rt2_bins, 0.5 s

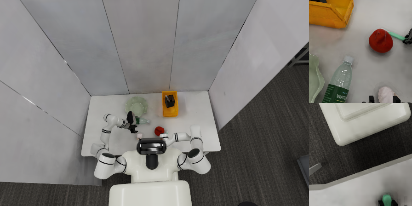R 222 -101 12, 16 -5 -99, 32 95 0, 15. L 315 133 133, 7 -41 -91, -99 -17 0, 37. Camera -120 -20 1400, 47 -1 -88, -4 -100 -1

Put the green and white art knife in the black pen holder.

0 143 125 155 140 116 99 255 128 128 128 128 128 128 99
